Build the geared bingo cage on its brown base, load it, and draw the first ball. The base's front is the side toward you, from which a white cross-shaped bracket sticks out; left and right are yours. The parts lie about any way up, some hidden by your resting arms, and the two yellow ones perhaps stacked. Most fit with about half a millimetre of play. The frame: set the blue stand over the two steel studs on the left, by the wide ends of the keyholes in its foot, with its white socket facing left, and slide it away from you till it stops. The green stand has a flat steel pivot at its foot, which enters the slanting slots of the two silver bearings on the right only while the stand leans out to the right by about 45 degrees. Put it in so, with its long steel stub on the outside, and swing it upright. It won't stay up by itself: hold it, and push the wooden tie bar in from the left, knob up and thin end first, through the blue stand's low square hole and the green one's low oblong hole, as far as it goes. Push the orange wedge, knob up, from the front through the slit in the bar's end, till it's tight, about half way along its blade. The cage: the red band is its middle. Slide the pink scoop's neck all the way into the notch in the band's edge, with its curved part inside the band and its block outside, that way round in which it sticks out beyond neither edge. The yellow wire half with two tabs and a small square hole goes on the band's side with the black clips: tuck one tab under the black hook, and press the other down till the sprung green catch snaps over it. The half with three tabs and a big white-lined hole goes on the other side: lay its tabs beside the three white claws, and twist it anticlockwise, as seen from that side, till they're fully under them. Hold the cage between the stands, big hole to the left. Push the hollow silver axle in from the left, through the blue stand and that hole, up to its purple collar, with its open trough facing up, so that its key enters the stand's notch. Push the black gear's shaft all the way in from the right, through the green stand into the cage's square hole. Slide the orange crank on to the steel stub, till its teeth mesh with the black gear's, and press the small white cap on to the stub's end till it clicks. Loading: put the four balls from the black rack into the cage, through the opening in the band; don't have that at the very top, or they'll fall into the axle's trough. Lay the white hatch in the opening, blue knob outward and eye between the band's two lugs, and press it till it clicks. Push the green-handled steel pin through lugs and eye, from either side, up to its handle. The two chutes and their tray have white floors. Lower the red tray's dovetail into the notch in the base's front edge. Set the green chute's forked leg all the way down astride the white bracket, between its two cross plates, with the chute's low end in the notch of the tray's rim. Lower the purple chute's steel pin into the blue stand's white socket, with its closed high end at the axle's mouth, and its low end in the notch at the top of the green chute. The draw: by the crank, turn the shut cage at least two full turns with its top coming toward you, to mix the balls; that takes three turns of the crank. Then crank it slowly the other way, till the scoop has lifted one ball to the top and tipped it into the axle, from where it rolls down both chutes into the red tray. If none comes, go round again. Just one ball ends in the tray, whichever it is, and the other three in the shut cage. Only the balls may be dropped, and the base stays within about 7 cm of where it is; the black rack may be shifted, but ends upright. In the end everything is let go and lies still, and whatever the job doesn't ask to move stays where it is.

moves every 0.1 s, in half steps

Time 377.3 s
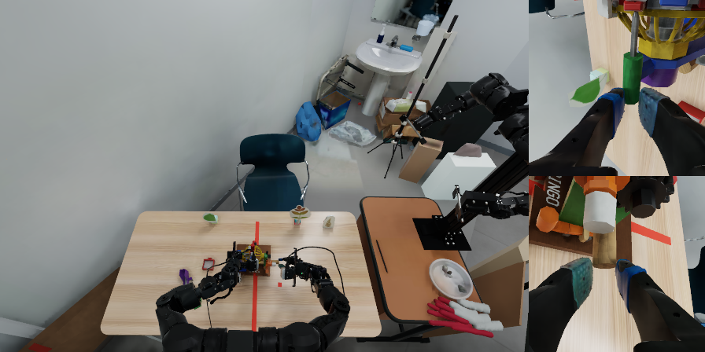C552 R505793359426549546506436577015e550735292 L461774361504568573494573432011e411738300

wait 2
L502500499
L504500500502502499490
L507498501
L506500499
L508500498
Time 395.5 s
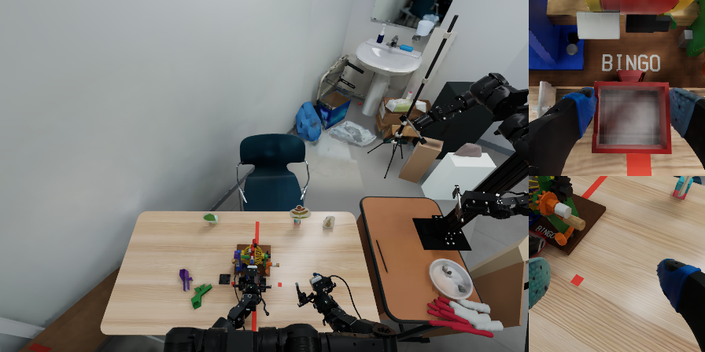C552 R531770334460543581590501544075e569703267 L478812350501569573600502497052e443756273

L500510500
L498512501
L501512502
L501512502
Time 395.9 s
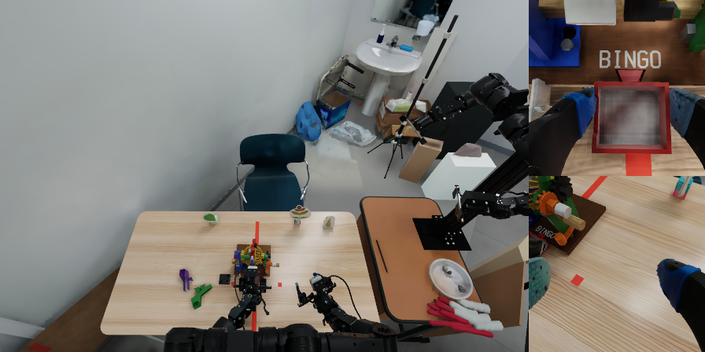C552 R531770334460543581590501544075e569703267 L478814350501569572600502496052e444756274

L499508503
L498504501
L500500500
hold
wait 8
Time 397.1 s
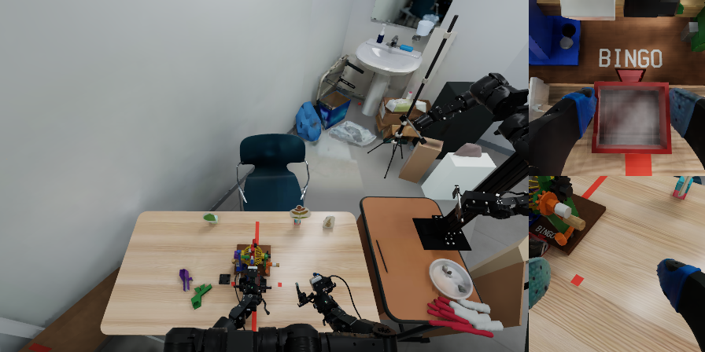C552 R531770334460543581590501544075e569703267 L478814350501569573600502497052e444756274

L500500500500500500514
L500500500500500500512
L500500500500500500510
hold
